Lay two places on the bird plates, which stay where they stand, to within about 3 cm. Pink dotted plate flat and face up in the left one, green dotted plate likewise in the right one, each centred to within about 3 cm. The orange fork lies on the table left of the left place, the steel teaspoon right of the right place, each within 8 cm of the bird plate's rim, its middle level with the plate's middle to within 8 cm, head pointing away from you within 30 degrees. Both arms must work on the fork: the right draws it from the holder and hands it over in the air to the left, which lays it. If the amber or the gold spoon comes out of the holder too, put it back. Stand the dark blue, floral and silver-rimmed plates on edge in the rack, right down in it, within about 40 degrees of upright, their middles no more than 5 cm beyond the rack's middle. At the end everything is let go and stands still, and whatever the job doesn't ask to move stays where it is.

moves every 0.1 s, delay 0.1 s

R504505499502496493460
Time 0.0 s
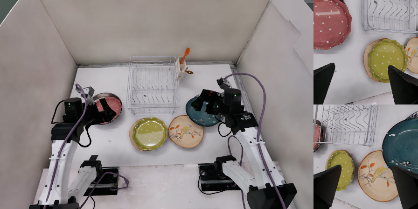C559 R548681362460553575588545515090 L438682349528561574592460497091

R507509497504492486460
R513519494508486474460
R518526491510480465482
R521531489512477459486
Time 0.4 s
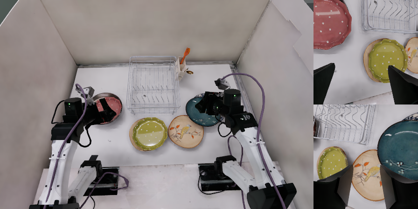C559 R550684361461556574591533523044 L438682349528561574592460497091

R521529489513474457495
R521528489514473455500
R522528490514473455500
R522528490515473455500
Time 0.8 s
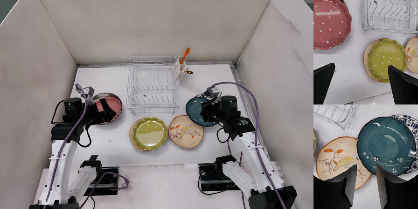C559 R555694357467562571589495546034 L438682349528561574592460497091

R522527491515473455500
R522526492515473455500
R521523494515473455500
R521523495515473455500
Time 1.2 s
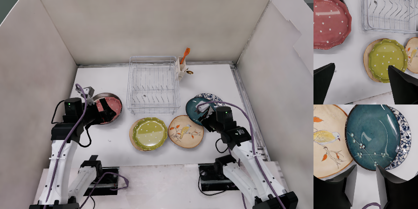C559 R561705352475567570564457564034 L438682349528561574592460497091

R520523495515474456500
R518521495514476460500
R515519495512479465500
R510512498509484475500
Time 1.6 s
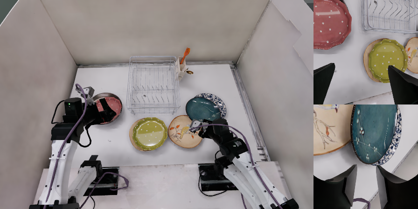C559 R566715348482567572525432569034 L438682349528561574592460497091

R505508499507489485500
R502501502505494492500
R500499502504497496500
R499497503503498498500
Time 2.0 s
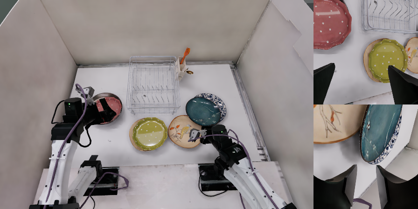C559 R568718346485566574506426567034 L438682349528561574592460497091

R499497503
R499497503
R499497503
R499497503
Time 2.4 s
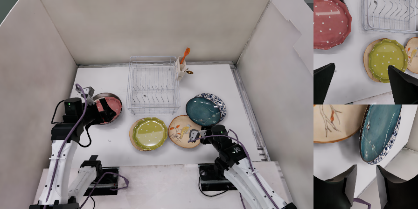C559 R568718347485565574504425566034 L438682349528561574592460497091

R499498502
R500499501
hold
hold
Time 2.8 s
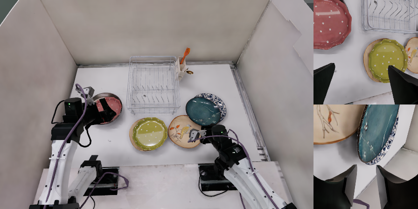C559 R568718347484564575504424565034 L438682349528561574592460497091

hold
hold
R498499504502500501500
R495498508504500503500
R493503513506500505500
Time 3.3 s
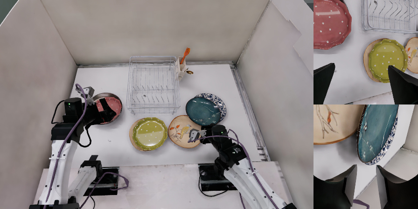C559 R567718348484563576504423564034 L438682349528561574592460497091

R493508516508501506500
R493512519506501505500
R494512522505502505500
R494508526503503503500
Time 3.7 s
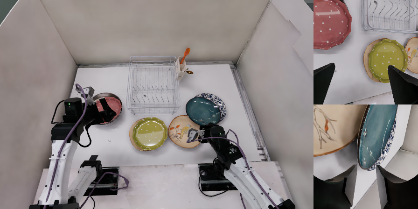C559 R566722351483559579506421561034 L438682349528561574592460497091

R493507529501503503500
R493506527500503502500
R495505525500503502500
R496501519501503503500
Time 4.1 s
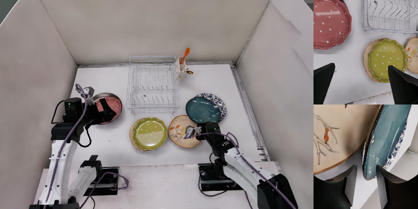C559 R566730356487565575505425566034 L438682349528561574592460497091

R496499514501502503500
R496492512503502503500
R496491510503501503500
R497491508502501503500
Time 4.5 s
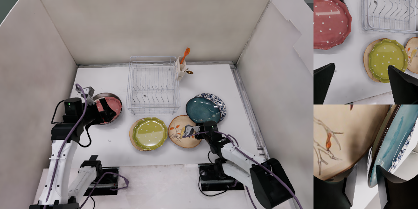C559 R566733357489567573505427568034 L438682349528561574592460497091

R496491508502501503500
R497492507502501503500
R497492507502501503500
R497492507502501503500
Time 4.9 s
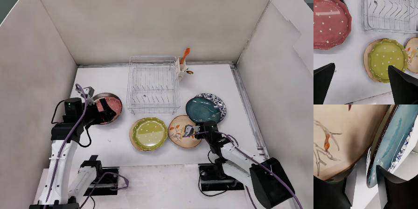C559 R566733358489567573505427568034 L438682349528561574592460497091

R497493506501501503500
R498496503
hold
R499502498
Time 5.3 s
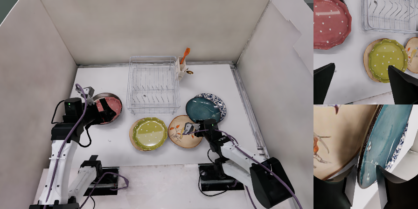C559 R565730360488565575508425566034 L438682349528561574592460497091

R499502498
R500502498
R500502498
R500502498
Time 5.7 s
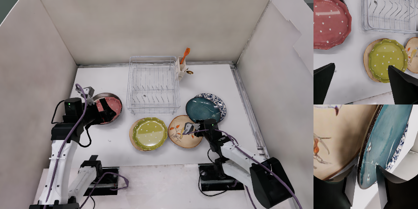C559 R565730360487565575508426566034 L438682349528561574592460497091

R501502498
R501502498
hold
hold
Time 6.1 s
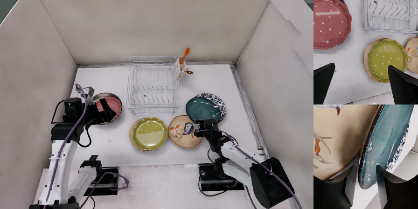C559 R565731360488566574508426567034 L438682349528561574592460497091

hold
hold
R500500500500500499466
R500500500500500499466
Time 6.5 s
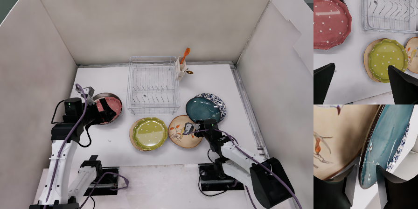C559 R565731359488566574508426567029 L438682349528561574592460497091

R500501500500500499478
R501501500500500500494
R501501500500500500494
R501501500500500500494
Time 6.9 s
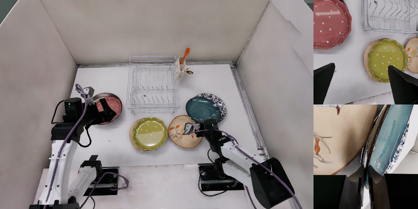C559 R565731360488566574508426567007 L438682349528561574592460497091

R500494500
R500487502501500499494
R500471505503501500494
R499457508505501501495
R497443511507502505495
R493433513508502508495
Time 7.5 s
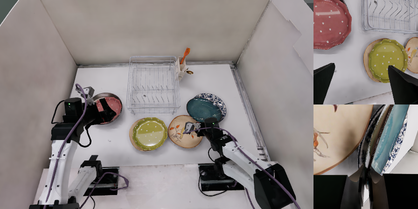C559 R565727358488568572507428569006 L438682349528561574592460497091

R490414516506506516495
R488401516504510523495
R488391515501514529495
R487391513499516531495
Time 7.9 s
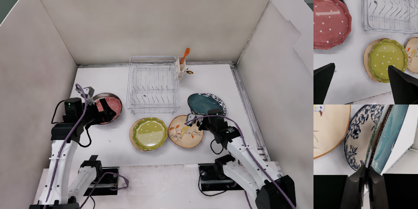C559 R563709359484569570520433571006 L438682349528561574592460497091

R480401512495517532495
R473410512493517533495
R460419515493517534495
R451423517494518534495
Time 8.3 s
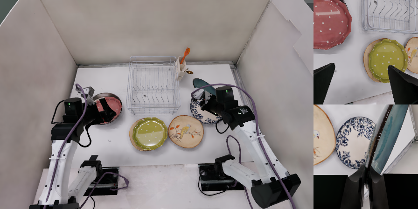C559 R559681363478571567550449570006 L438682349528561574592460498091

R436428520494517536495
R427430523494516537495
R423434526494517539495
R420437527493517541495
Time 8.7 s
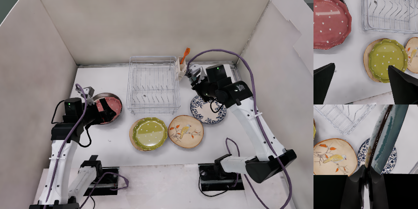C559 R541665368468572561572477566006 L438682349528561574592460498091

R417440528493518543495
R415440529493518545495
R418446531494517544495
R421450532494516542495
